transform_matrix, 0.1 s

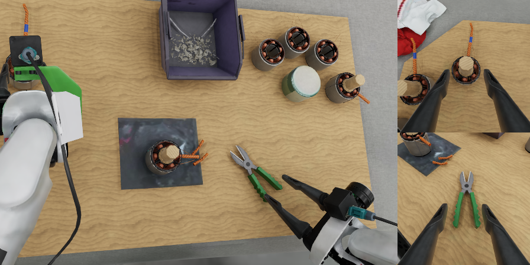R 200 -153 59, 69 55 -47, 62 -78 0, 40. L 369 199 99, 78 5 -62, 6 -100 0, 40. Camera 161 202 712, 18 -33 -93, -10 -94 32
right matrix: 0.370 0.624 0.689 0.200 0.290 -0.782 0.552 -0.153 0.882 -0.005 -0.471 0.059; gripper: 0.040
left matrix: 0.618 0.060 0.784 0.369 0.037 -0.998 0.047 0.199 0.785 0.000 -0.619 0.099; gripper: 0.040

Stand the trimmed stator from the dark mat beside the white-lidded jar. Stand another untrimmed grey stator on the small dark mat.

right matrix: 0.387 0.657 0.647 0.216 0.307 -0.754 0.581 -0.122 0.869 -0.027 -0.494 0.063; gripper: 0.041
left matrix: 0.619 0.061 0.783 0.369 0.038 -0.998 0.048 0.199 0.785 0.000 -0.620 0.099; gripper: 0.041
